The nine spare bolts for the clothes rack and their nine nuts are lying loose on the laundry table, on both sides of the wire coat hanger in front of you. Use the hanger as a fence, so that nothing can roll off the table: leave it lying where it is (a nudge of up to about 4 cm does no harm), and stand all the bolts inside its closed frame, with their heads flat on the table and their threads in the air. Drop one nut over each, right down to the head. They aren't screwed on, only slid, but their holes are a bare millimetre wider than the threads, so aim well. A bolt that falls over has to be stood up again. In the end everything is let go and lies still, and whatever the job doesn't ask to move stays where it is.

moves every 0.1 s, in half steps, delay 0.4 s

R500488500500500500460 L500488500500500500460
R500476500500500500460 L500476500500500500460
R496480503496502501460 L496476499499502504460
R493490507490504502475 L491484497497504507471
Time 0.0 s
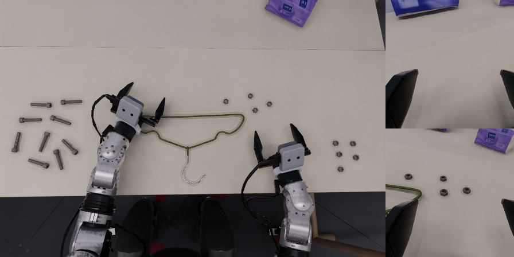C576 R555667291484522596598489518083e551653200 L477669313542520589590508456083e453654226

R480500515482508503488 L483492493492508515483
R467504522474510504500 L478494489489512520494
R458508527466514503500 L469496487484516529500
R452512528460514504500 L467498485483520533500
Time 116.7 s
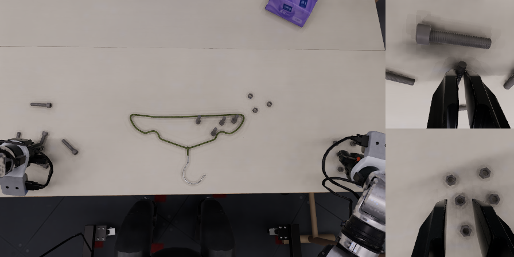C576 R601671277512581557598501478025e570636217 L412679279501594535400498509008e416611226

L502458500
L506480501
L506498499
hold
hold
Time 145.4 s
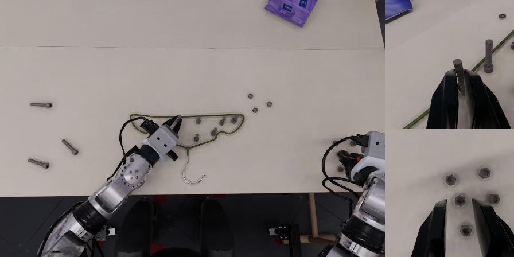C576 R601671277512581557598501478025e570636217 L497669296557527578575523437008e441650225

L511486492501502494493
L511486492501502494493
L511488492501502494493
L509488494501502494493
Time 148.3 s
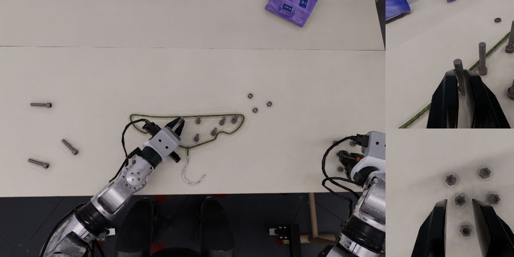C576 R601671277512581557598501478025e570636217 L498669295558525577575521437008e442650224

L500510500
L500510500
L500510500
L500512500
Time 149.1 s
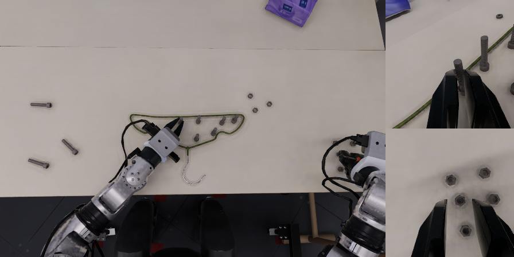C576 R601671277512581557598501478025e570636217 L498671295558525578575521437008e443651224

L500506498
L500506498
L500506498
L500506498
L500506498
L500506498
L500506498
L500504498
L500504500
L500504500498500502528
L500504500500500502528
L500498500502500500521
L501488504506500497500
L501486504505500495500
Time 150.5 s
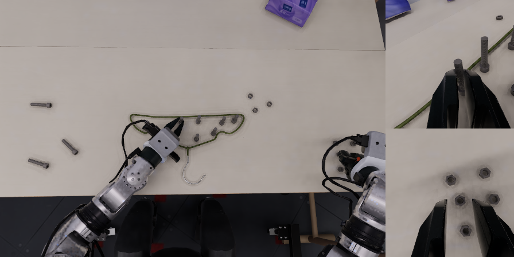C576 R601671277512581557598501478025e570636217 L498672295558525578575521437011e443651224

L501486504505500495500
L502486502
L501462504
L501438504
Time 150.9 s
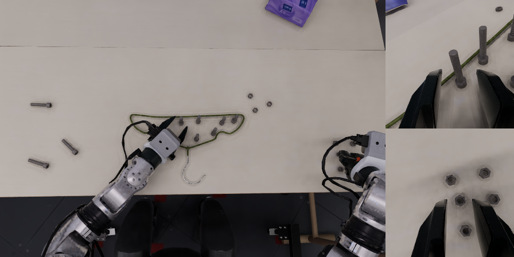C576 R601671277512581557598501478025e570636217 L498674295558528577574522436034e443651224

L498428502506500501500
L494434503509500503500
L488446502514504512500
L482456501519506517500
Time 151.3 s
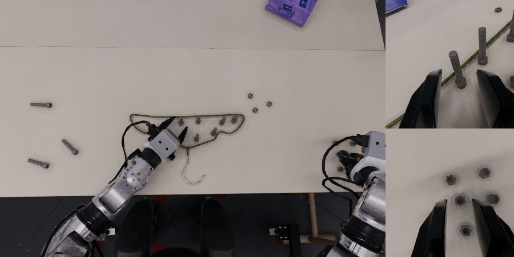C576 R601671277512581557598501478025e570636217 L497672294558528577574522436034e442650224

L476460500525508526500
L475460496527510530500
L473466494530510534500
L473472494532512533500
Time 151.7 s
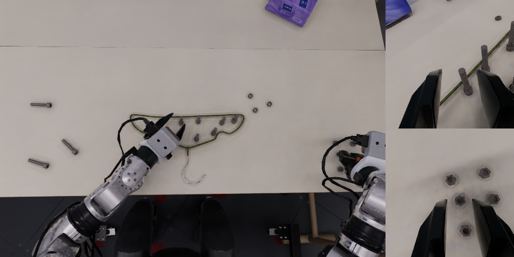C576 R601671277512581557598501478025e570636217 L495665294557530577571529436034e439648225

L473478494532512533500
L472476492531512531500
L476476492533514531500
L475476494533514531500
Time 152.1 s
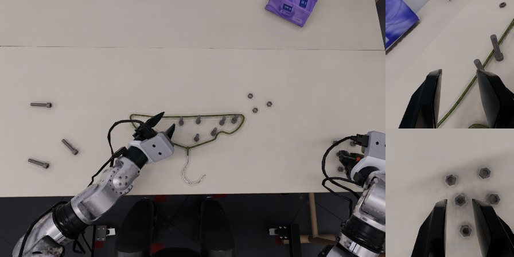C576 R601671277512581557598501478025e570636217 L490662293555531577559551437034e432644226

L475476494535514531500
L474476492535514531500
L474476492535516531500
L474478492535516531500
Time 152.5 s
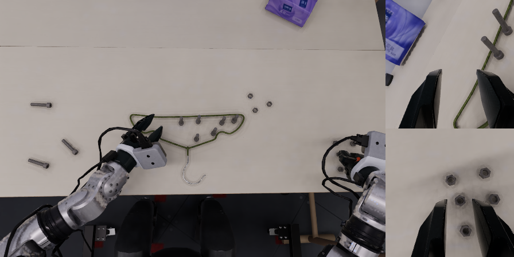C576 R601671277512581557598501478025e570636217 L484661291553532578541571443034e427638224

L474480492533516531500
L473484494533516531500
L473482494533518531500
L470484493533518531500
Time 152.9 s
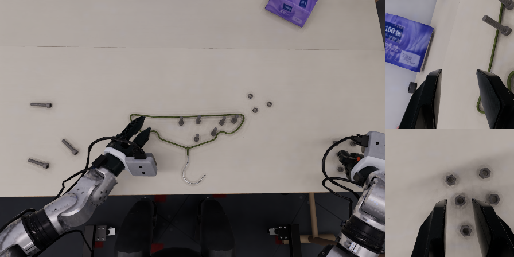C576 R601671277512581557598501478025e570636217 L478659290553528580521587455034e422632223

L470486491533518531500
L470486493534518533500
L470486493532518533500
L468488491530520534500
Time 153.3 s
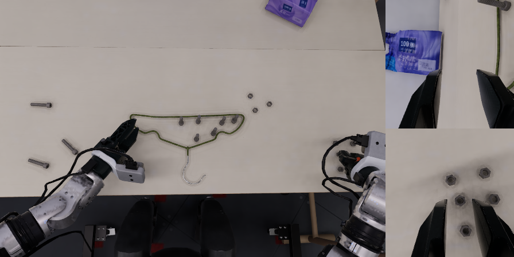C576 R601671277512581557598501478025e570636217 L472658288555525580499596471034e419627222

L468490491529520532500
L468490491529520532500
L466490491528520534500
L464492492528522536500
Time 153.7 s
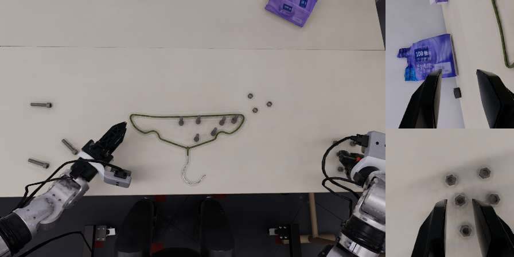C576 R601671277512581557598501478025e570636217 L466657287558522578477597490034e417621221

L462492492526522536500
L462494490526522534500
L460494490524522535500
L460494492524522537500
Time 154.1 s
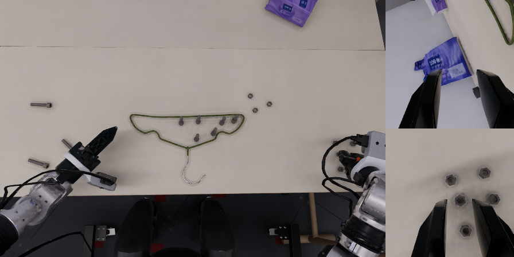C576 R601671277512581557598501478025e570636217 L461656285563522575458590509034e416616221

L458496493522522539500
L458498491521522539500
L454500491519522540500
L454500491519522540500
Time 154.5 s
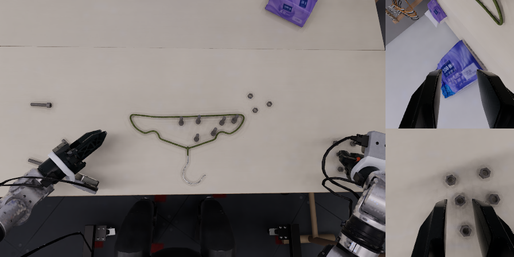C576 R601671277512581557598501478025e570636217 L455655283568524570444578528034e415611221

L452504492517522540500
L450508492515522540500
L448514492511522543500
L446516492511522543500
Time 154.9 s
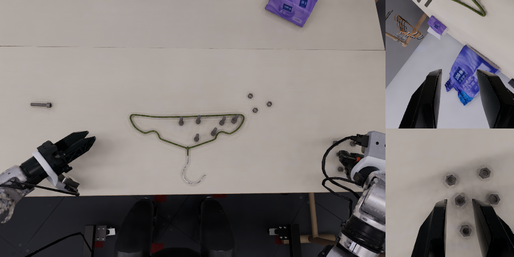C576 R601671277512581557598501478025e570636217 L448655281571531563434560545034e415608221

L444516493509522545500
L442516493507520545500
L442516491503520546500
L440516491501520546500
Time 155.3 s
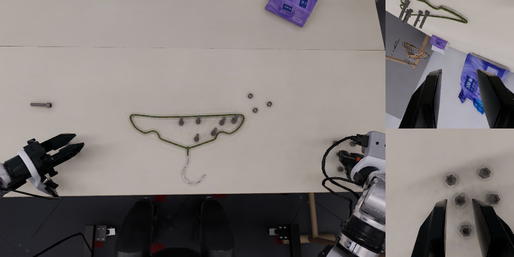C576 R601671277512581557598501478025e570636217 L442657278571542556430540559034e415606222

L436516492497518547500
L434516490495516547500
L431516489492514548500
L429516487488514549500
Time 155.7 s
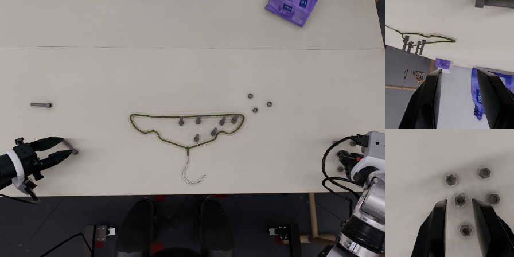C576 R601671277512581557598501478025e570636217 L434661276567557547432520571034e416606222

L431514489485510545500
L433514486482506541500
L435522474479500534500
L434534458474496528500
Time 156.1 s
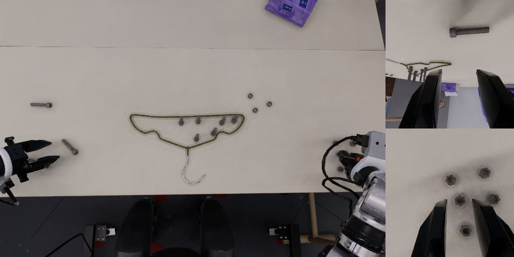C576 R601671277512581557598501478025e570636217 L426664274556574538439506579034e416604224

L436536456476492524500
L449524470481494521500
L456518477485494519500
L463510484490494514500
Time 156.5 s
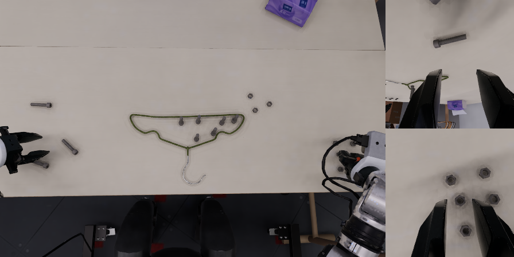C576 R601671277512581557598501478025e570636217 L421664276544584531446497584034e418601228

L465514485492494511500
L471510495496494511500
L474508502498494511500
L476502502497494509500
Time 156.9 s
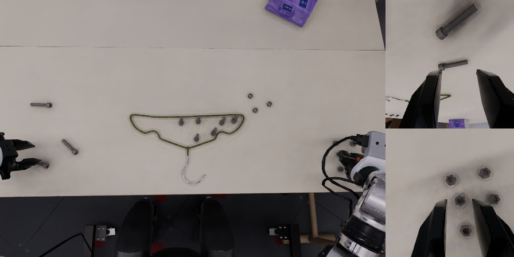C576 R601671277512581557598501478025e570636217 L416667272536591522447500585034e418600231

L478498503499494506500
L480496503501494506500
L483494505501494504500
L483494505501494504500
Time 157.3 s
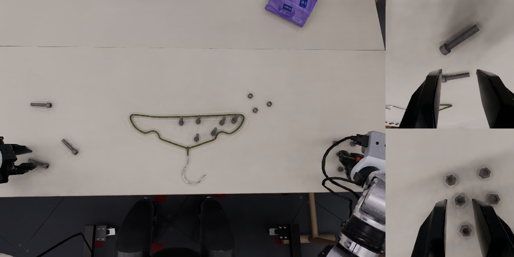C576 R601671277512581557598501478025e570636217 L414669270532593519448501585034e419600232

L485494506503494504500
L485494506503494504500
L485494506503494504500
L485494505503494504500
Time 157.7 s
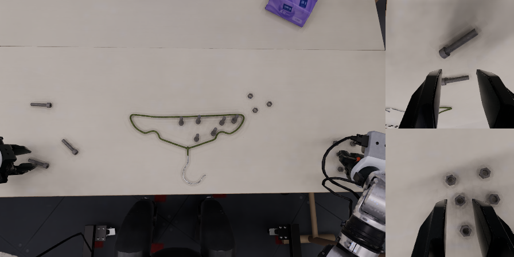C576 R601671277512581557598501478025e570636217 L413670270531593518448501585034e419601232

L485494505503494504500
L486494504503494504500
L486494504501494504500
L485494505501494504500
L485496505501494504500
L485496505503494504500
L483496505503494504500
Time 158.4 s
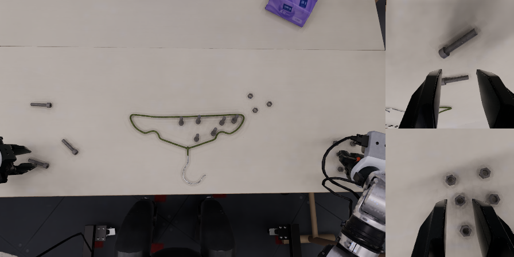C576 R601671277512581557598501478025e570636217 L413670270532593518448501585034e419601232

L485496505501494504500
L483494505501492504500
L483494505501492504500
L485494505503494504500
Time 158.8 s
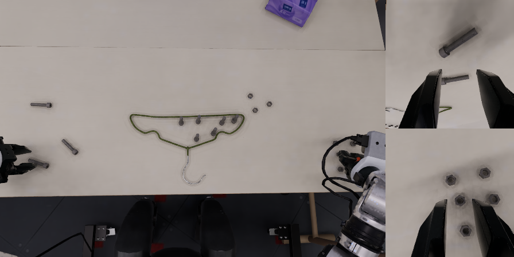C576 R601671277512581557598501478025e570636217 L413670270532593518448501585034e419600232

L485494506503494504500
L485494506503494504500
L485494506503494504500
L485494506503494504500
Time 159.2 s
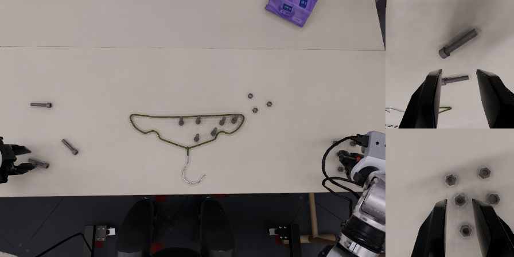C576 R601671277512581557598501478025e570636217 L413670270531593518447501585034e419601233

L485494506503494504500
L483508505501494504500
L480520503
L481528505
L481528507504498501500
L483528507
L485526510507496503500
L488518512507496503500
L487516510505496503500
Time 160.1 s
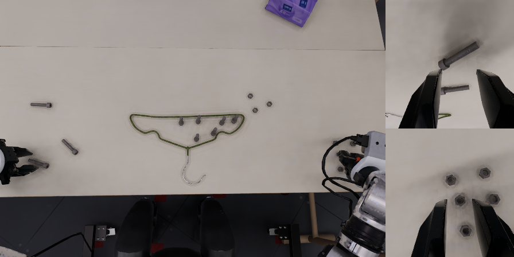C576 R601671277512581557598501478025e570636217 L412675269531594517447502585035e419604234

L487512508503496504500
L490510504499496504500
L492510499497496505494
L493510497497496505494
